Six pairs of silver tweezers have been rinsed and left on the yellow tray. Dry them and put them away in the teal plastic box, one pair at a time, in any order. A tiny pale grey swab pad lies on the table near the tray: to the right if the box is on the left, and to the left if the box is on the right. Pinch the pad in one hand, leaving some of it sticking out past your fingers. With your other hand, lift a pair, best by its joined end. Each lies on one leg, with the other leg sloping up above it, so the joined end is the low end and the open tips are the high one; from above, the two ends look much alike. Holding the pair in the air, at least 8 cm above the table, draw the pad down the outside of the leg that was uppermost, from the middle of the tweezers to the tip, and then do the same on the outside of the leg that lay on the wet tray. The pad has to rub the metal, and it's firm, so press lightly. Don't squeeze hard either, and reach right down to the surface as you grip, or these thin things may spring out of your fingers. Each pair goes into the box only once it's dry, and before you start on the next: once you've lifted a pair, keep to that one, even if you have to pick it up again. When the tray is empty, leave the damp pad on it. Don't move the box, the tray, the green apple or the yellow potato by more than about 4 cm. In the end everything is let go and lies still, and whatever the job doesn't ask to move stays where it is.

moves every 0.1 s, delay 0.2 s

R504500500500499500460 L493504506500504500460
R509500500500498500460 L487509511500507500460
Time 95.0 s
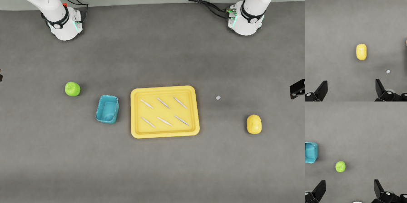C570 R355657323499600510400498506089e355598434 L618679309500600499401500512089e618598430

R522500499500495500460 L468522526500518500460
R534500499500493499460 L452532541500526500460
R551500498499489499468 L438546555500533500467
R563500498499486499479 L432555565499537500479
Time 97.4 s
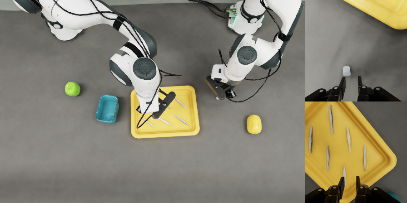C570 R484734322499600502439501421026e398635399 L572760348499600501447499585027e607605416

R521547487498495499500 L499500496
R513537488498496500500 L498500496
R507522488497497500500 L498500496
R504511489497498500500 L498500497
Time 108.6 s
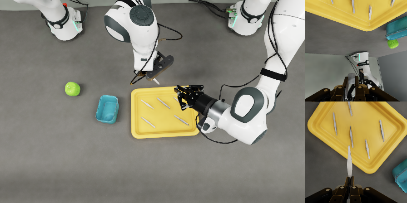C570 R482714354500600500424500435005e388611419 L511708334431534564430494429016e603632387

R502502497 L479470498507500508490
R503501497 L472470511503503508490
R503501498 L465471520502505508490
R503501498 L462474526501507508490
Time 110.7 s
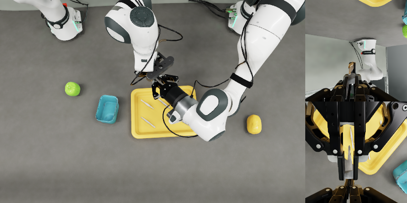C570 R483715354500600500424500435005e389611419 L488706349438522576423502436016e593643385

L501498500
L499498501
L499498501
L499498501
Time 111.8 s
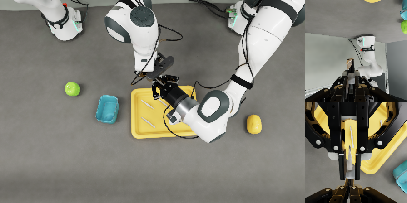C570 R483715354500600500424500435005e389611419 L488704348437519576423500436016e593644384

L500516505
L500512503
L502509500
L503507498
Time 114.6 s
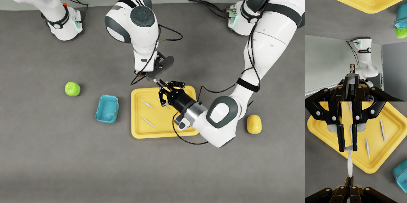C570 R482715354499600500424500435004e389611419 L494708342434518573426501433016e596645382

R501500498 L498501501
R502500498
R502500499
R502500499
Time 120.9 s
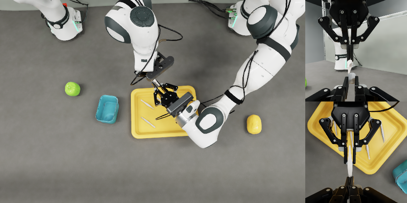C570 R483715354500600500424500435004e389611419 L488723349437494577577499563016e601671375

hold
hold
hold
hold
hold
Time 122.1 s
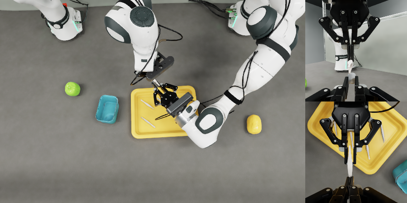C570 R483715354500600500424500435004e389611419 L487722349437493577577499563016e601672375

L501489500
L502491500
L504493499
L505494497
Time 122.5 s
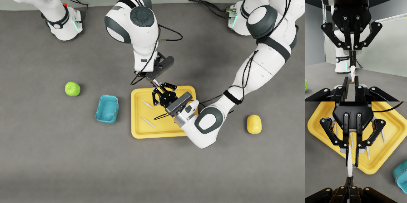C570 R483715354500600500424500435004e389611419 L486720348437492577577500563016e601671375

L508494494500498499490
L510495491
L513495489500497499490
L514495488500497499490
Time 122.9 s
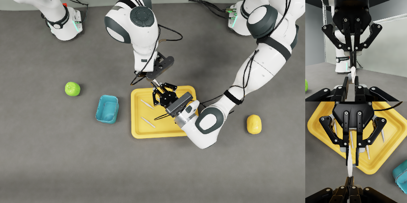C570 R482715354500600500424500435004e389611419 L487719348437492577577500564016e601671375

L514495488500497500490
L513495489500497500490
R499501501 L511495491
R499502502 L509494493
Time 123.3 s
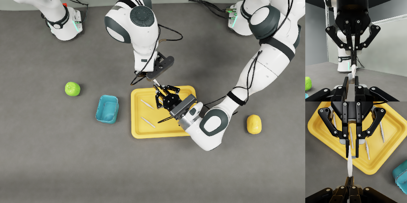C570 R483714353500600500424500435004e389611419 L490719344435492575575500566016e603671374

R499502502 L507494496
R499502502 L505494498
R499502501 L504494498
R499502501 L504494499
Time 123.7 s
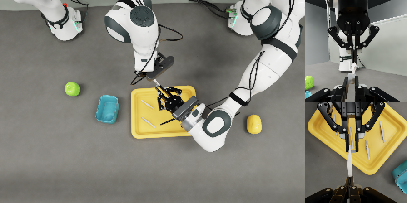C570 R483714353500600500424500435004e389611419 L492719342434493574575500567016e604671374

R499502501 L504494499
R499502501 L504494499
R499502501 L503494499
R499502501 L502494500
R499502501 L501495501
R499502501 L501496502
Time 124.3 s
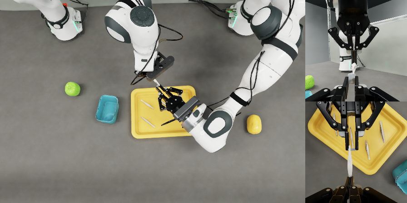C570 R483714354500600500424500435004e389611419 L492719342433493574574500567016e604671374

R499502501 L501498502
R499502501 L500499502
R498502501 L500499502
R498502501 L500500502
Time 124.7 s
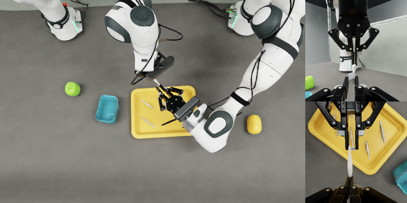C570 R483714354500600500424500435004e389611419 L493718341433493574574499567016e604670374

R498501500
R499500500
hold
hold
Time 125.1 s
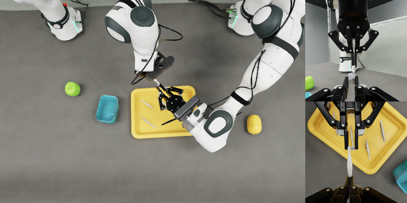C570 R483715354500600500424500435004e389611419 L493718342433492574574499567016e605669374

L501501498500499500490
L503501496
L507502492500497500490
L509503489500497500490
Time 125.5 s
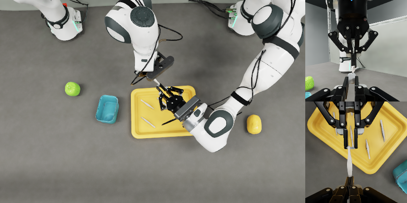C570 R482715354500600500424500435004e389611419 L493718342433492574574499567016e605669374

R491498496501504500497 L513505485500496500490
R483498492501507499497 L515508483499496499490
R460496483504517500497 L511508487506497493490
R440495477506524500497 L507506492512499487490
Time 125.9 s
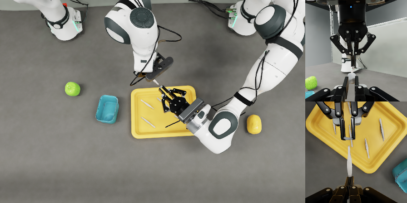C570 R481716354499600501423500436004e388611418 L496717338431491572572500569016e607669374

R424497474508530500497 L504502496529502473490
R416499475509533500497 L502499497542504462490
R414516477509535501497 L502496496552505453490
R416533480509535502497 L503496496555505449490
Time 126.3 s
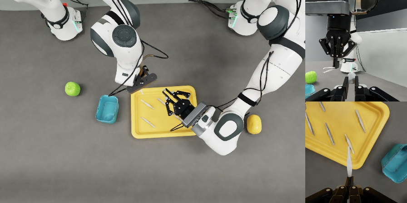C570 R464719345497600507411501454004e384610416 L499715335429488569570478568016e610668373

R429548484507531502497 L503496497557504446490
R443557486506527501497 L503496498557503444490
R470564490503519499497 L503496498557502443490
R489567494502512498497 L503496498556501442490
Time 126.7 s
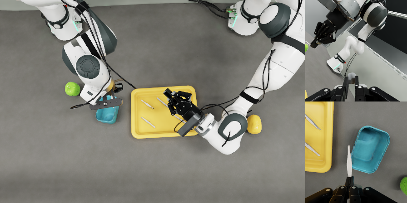C570 R437729337496598517401498485004e377610413 L501711333426483565547418532016e611664374

R504558496500507498497 L504496498555500440490
R510546498500504498497 L505496498554500439490
R511529496499503498497 L504497498550500441490
R510512495498502498497 L501500498537499454490
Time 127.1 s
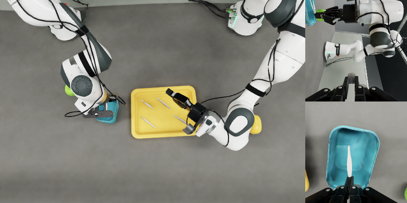C570 R429750336497598521400497497004e378615406 L503707331420490560494403475016e612652377

R510505493497502498497 L498501498535499455490
R509499493497502498497 L496505498525499467490
R509502493498502498497 L496504497530500460490
R508506494498502498497 L497503496533502457490
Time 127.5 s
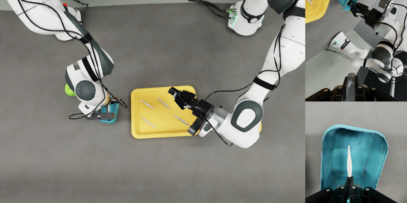C570 R429756337497598522400498497004e379619402 L505703331419502559454435439016e611642380

R508506494498502498497 L498504496528502462490
R508505494498502498497 L498504496521504467490
R508504494498502498497 L500507496517505471490
R508501493498502498497 L500510497510505478490
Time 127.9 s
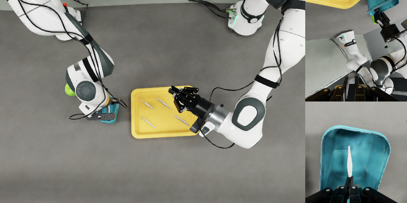C570 R429758337498598522400498497004e379619402 L505701331421509560439477424016e609639382

R508499493498502498497 L499512496505505485490
R508498493498502498497 L499515496500504490490
R508497493498502498497 L498516497499504493490
R508497493498502498497 L498516497498504494490
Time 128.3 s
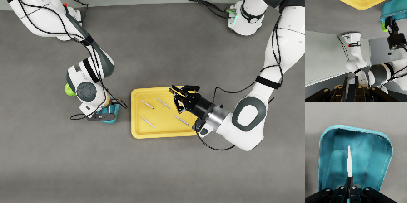C570 R429759337498598522400498497004e380620401 L506699331424514563436498423016e607639383

R507497494 L498516497498504494490
R505497496 L497512495498503495490
R503498498 L496505492497502498490
R502499499 L498498491497501499490
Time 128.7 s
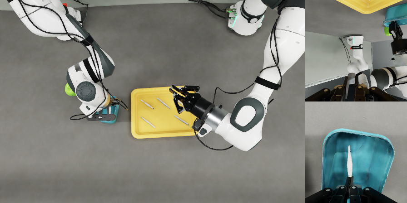C570 R431759336499598520400500499004e380620401 L506702332426517565434502425016e606640382

L500494491
L502493493
L502495497
L501497500
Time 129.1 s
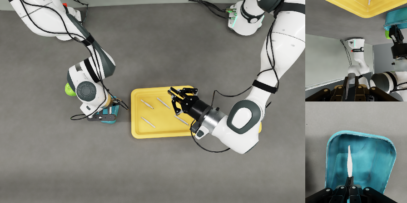C570 R432759335500598520400500499004e381620401 L505704330427519566433502426016e604643381

L500499502
L500500503
L500500503
L500500503
L500500503
L500500503
L500499502
hold
L500498501
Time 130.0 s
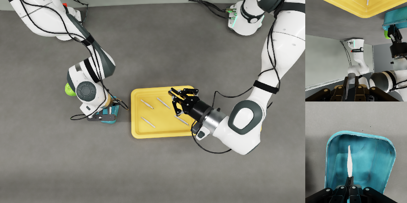C570 R431759335500598520400500499004e380620401 L505703330427520566433501426016e604643381

L500498501
L500498500
hold
hold
hold
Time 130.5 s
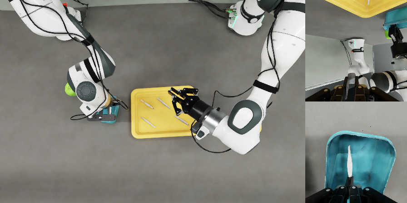C570 R431759335500598520400500499004e380620401 L505703330428519566433501426016e604643381

R499500500500500500514
R499500500500500500510
R499500500500500500510
hold
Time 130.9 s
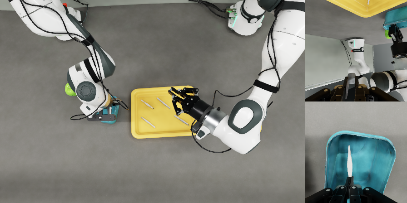C570 R431759335500598520400500499009e380620401 L506703330428520566433501426016e604642381

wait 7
R500491500
R500481501
R500466501
R500451501
R507445503499495500500
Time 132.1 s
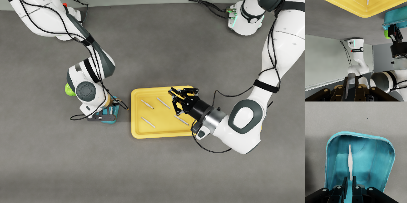C570 R431758335500598520400500499013e380620402 L505703330427520566433501426016e605642381

R514445506499491499500
R538465512496475496500
R560485516494461495500
R576511518490449495500
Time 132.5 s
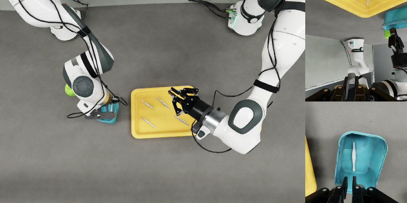C570 R434746334500598519400501495013e379616406 L505703330427520566433501426016e605642381

R586530516487444495500
R583545511487447496500
R577552507488451497500
R553543499491466498500
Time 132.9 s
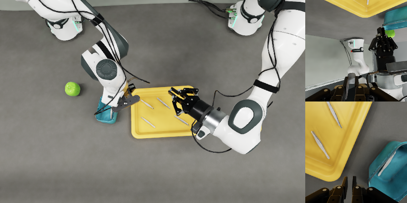C570 R454746341499599510414504450013e385617407 L505703330427520566433501426016e605642381

R533531493494479499500
R516517490496488499500
R508507489496493500500
R505501490497495500500
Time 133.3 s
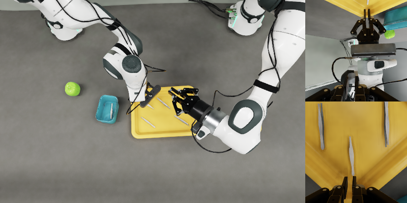C570 R470760344500600503435502424013e393625403 L505703330427520566433501426016e605642381

R504499492497496500500
R504499493497496500500
R503500494497496500500
R503500494497496500500
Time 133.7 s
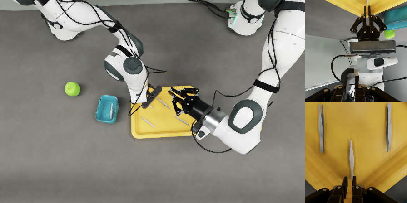C570 R471761343500600502436502423013e394627402 L505703330427520566433501426016e605642381

R503500494498497500500
R502501496498498500500
R502501497
R502501498
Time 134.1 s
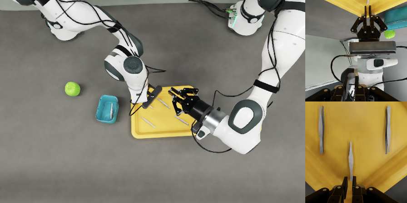C570 R471761342500600501438500422013e394627402 L505703330427520566433501426016e605642381

hold
hold
hold
hold
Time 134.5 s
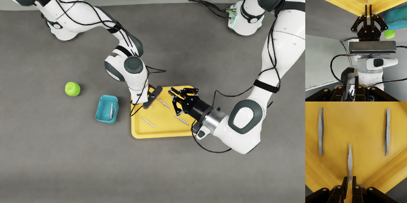C570 R471761341500600500439500421013e394627402 L505703330427520566433501426016e605642381

hold
R500503501500500500510
R501506501500500500510
R501508501500500500509
R501510500
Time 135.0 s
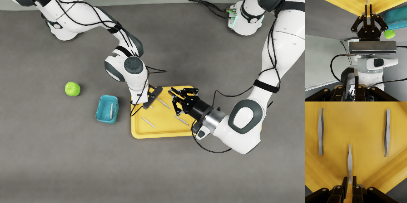C570 R471761341500600500439500421019e394628402 L505703330427520566433501426016e605642381

R501511500500501500500
R501508499
R501505499
R501501498
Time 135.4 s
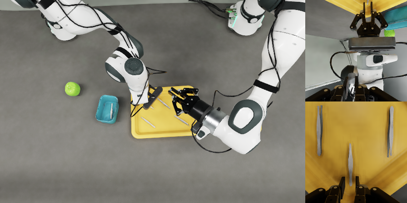C570 R471764341500600500439500421023e395629401 L505703330427519566433501426016e605642381

R500500498
hold
hold
hold
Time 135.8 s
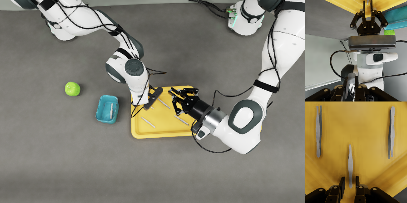C570 R472765341501600500439500421023e395630401 L505703330427519566433501426016e604642381

R499502500
R499504500
R500503500
R500503500
R500503500
R500503500
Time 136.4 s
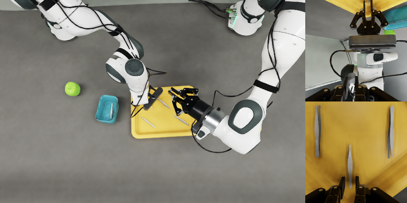C570 R472765341500600500438500421023e395630401 L505703330427519566433501426016e604642381

R500503500
R500503500
R500503500
R500503500
R500502500500500500477
R500501500500500500477
R499490500500500500479
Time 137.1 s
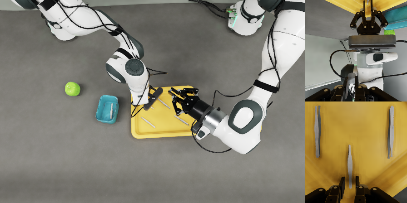C570 R472765341500600500438500421022e395630401 L505703330427519566433501426016e604642381

R499478500500500501494
R504451507500503501495
R508425514501506501500
R521403534501513501500
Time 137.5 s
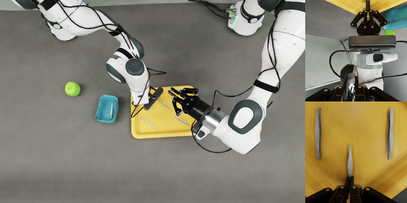C570 R472764340501600499438500421005e395629402 L505703330427519566433501426016e604642381

R532390553502519500496
R526390552503516500496
R514396542503510500496
R501419526503505500496 L494500506500501500490
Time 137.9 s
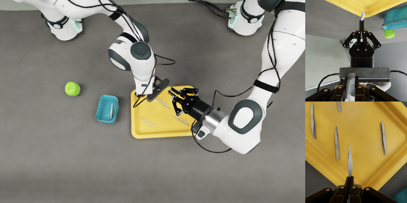C570 R480741345500600497429498430004e394621409 L505703330427519566433501426016e604642381

R493440514504503499496 L489500511500503500490
R492466510504502499496 L477500522500506500490
R493483510505501499497 L467500532500508500490
R494492511505500500497 L464502537500509500490
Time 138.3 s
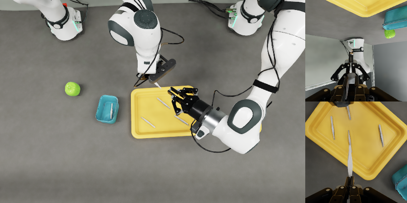C570 R484718351499600496424497435004e391613418 L504703331428519566433501426016e604643381

R495493511505500500497 L465505537500509500490
R496493511505500499497 L472509532499508499490
R497492511504500499497 L478512527499506499490
R497492509504500499497 L484513521499505499490
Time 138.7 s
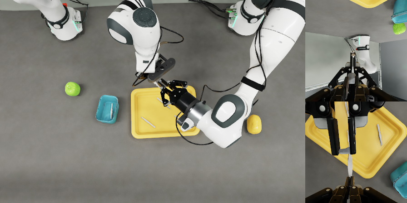C570 R483717351499600496424497435004e390612419 L494702341433518572427500432016e599643383

R497492507 L488513518499505499490
R497493505 L493511514498504498490
R498496502 L495510511498504498490
R498499501 L498508507497503498490
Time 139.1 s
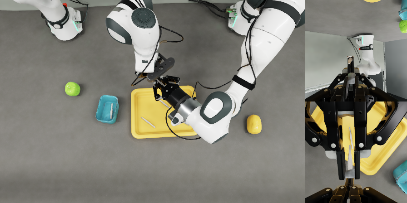C570 R483715353499600500423500436004e389612419 L488704347436517575424501435016e595644383

R499501501 L500507505497502498490
R499503501 L501506504497502498490
R499503501 L501506504497502498490
R499503501 L502506504498502498490
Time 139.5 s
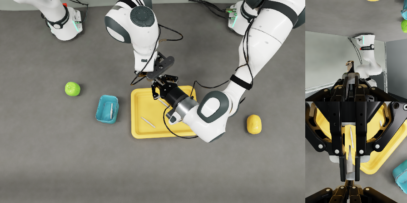C570 R483714354500600500424500435004e389611419 L487705348437516576423501436016e594645383

R499502501 L502506504498502498490
L502505504498502498490
L501504503
L501502501
hold
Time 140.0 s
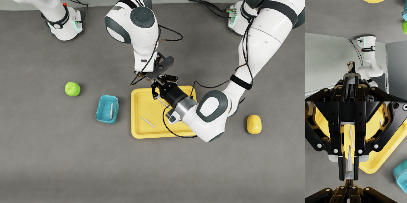C570 R482715354499600501424500435004e389611419 L487706349438518576423501437016e594644383

hold
hold
hold
hold
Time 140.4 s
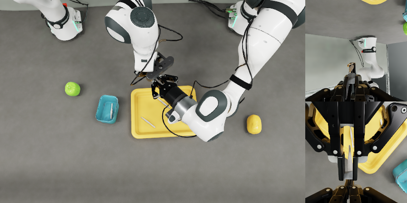C570 R482715354499600501424500435004e389611419 L487706349438519576422501437016e594644383

hold
L500502500
L499505501
L499507501
L499509501
L499508501
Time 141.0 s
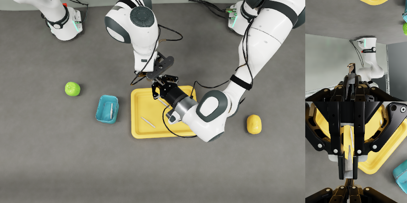C570 R483715354500600500424500435004e389611419 L488707349438519576422501437016e594645383

L499506500
L500504498
L502502496
L505501493499499501490
